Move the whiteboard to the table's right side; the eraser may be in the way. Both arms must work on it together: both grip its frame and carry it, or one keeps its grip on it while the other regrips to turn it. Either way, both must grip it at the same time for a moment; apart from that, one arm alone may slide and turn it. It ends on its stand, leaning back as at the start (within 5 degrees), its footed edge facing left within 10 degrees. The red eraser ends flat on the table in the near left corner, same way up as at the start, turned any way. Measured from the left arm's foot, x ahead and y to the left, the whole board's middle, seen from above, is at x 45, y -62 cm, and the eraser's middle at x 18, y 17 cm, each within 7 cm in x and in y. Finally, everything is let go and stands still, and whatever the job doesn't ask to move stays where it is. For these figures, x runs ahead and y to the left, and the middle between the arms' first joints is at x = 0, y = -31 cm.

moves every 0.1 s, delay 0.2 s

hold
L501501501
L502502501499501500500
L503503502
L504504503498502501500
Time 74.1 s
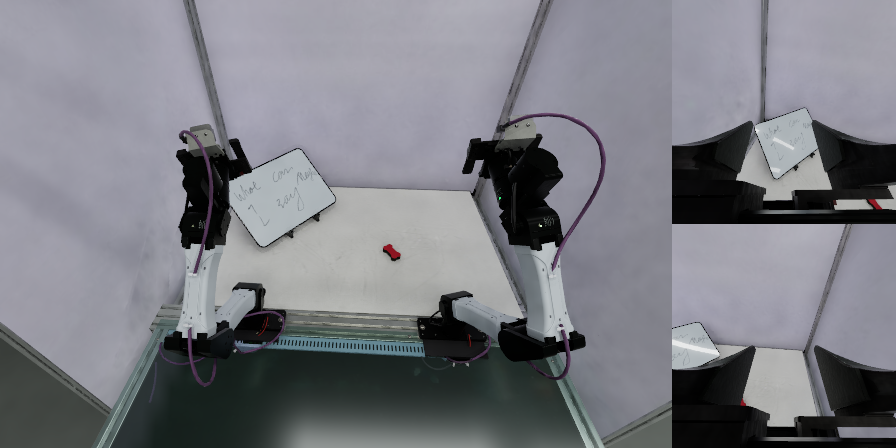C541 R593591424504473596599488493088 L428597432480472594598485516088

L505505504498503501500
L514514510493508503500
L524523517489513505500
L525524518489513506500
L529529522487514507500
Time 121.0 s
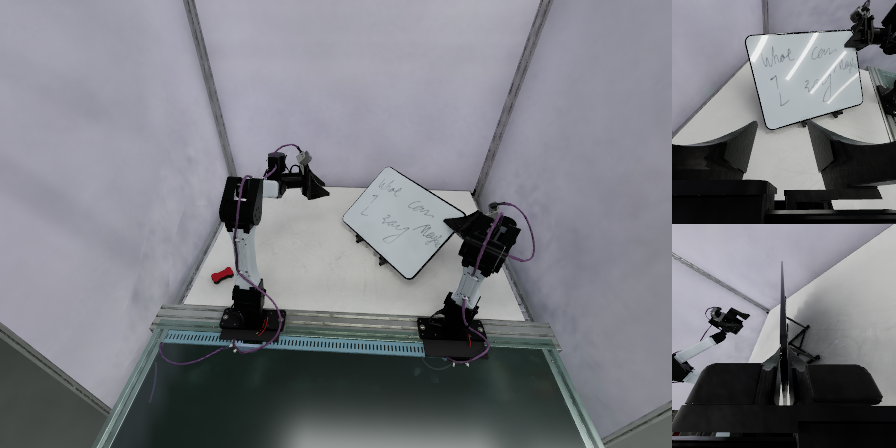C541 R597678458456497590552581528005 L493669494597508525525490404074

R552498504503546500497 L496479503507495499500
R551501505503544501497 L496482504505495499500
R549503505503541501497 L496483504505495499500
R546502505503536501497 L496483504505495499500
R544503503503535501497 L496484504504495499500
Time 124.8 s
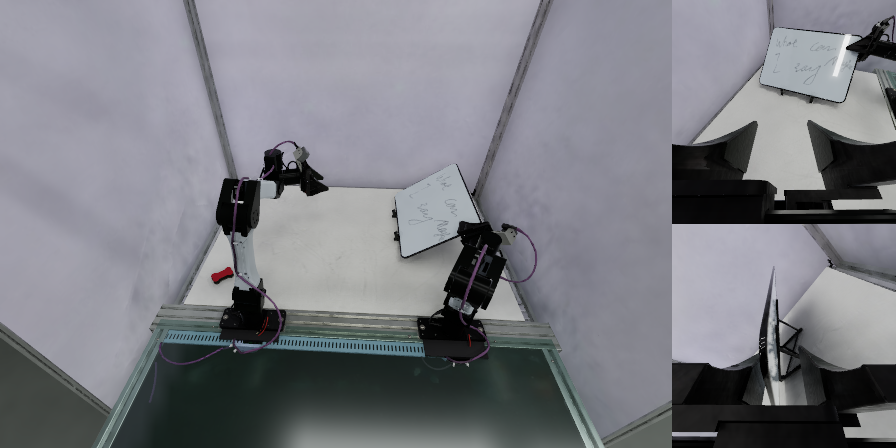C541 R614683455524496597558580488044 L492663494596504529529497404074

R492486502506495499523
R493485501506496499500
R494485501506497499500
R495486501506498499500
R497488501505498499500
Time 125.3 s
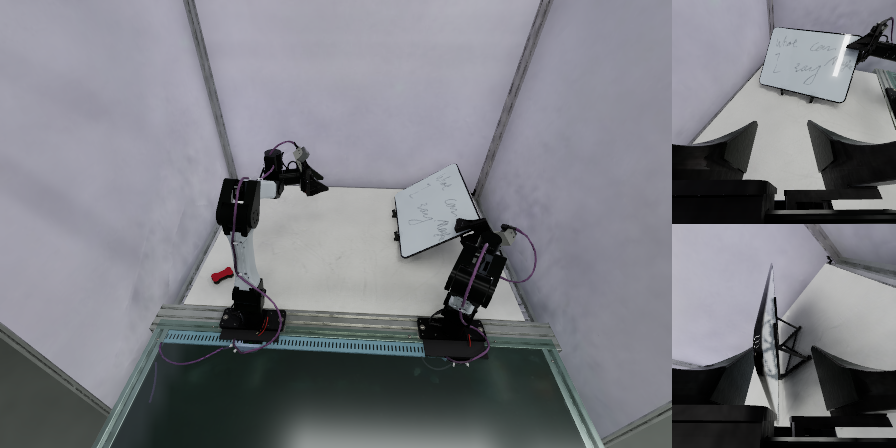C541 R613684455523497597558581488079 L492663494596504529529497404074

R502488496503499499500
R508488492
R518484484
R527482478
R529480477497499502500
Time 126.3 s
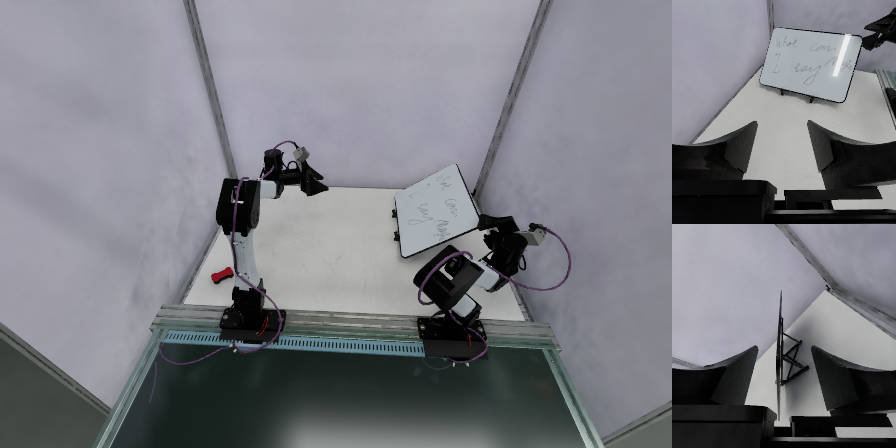C541 R627668443526488596561579493079 L492662494596504529529498404074

R498502501497495505500
R499502502498497505500
R502500501499499504500
R503499501499500503500
R504499501
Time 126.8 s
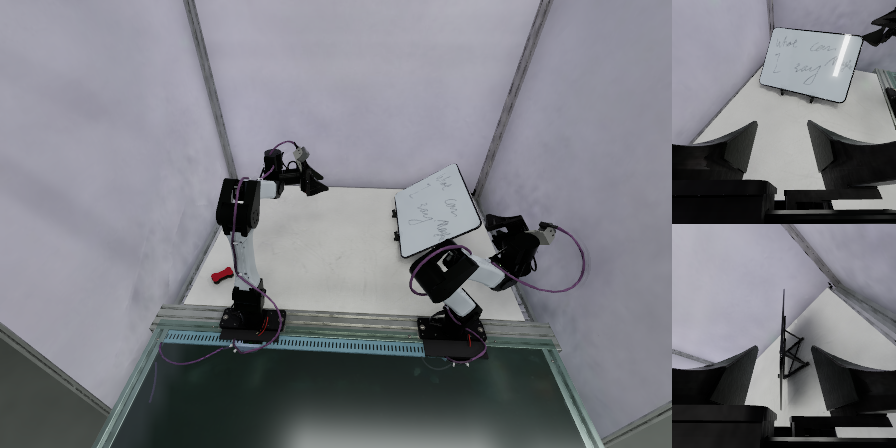C541 R628666440521490597561579495079 L492662494596504529529498404074

R504499501
R503500500
R502501500
hold
hold
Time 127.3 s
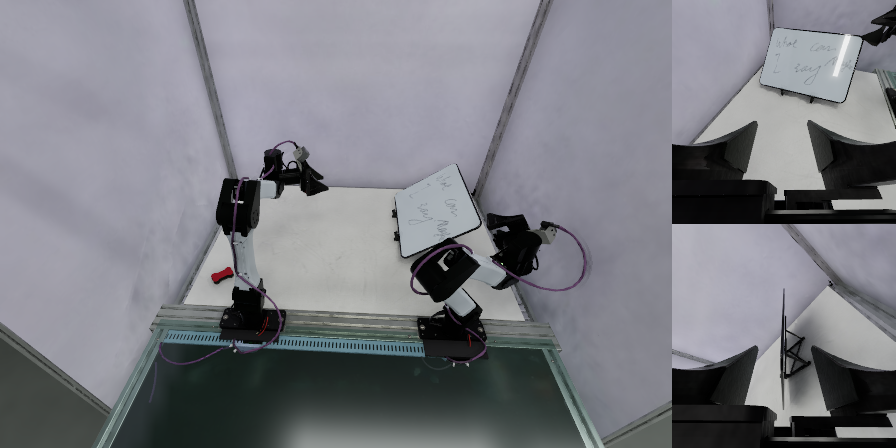C541 R629666441521491597559581495079 L492662494596504529529498404074

hold
hold
hold
hold
hold
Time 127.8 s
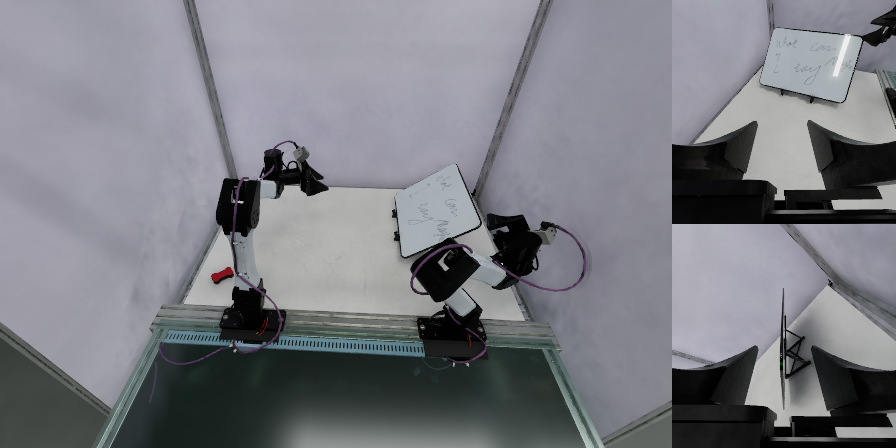C541 R629666441521492597558581495079 L492662494596504529529498404074

hold
hold
hold
hold
hold
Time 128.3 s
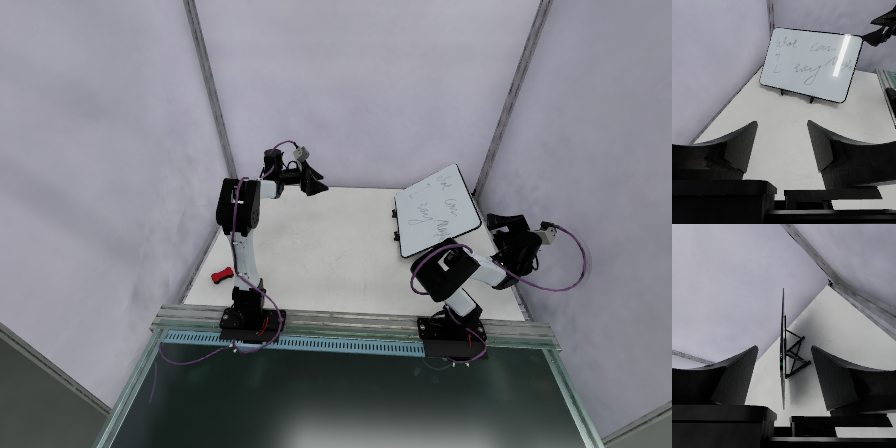C541 R629666441521492597558581495079 L492662494596504529529498404074

hold
hold
hold
hold
hold
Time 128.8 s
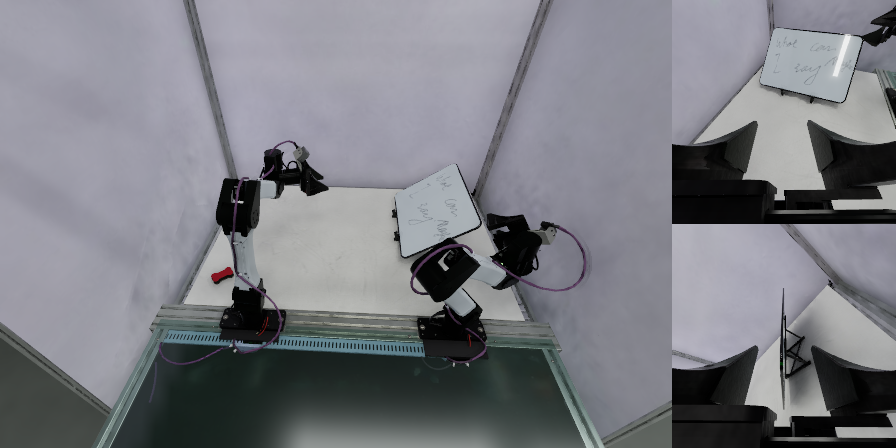C541 R629666441521491597558581495079 L492662494596504529529498404074

done
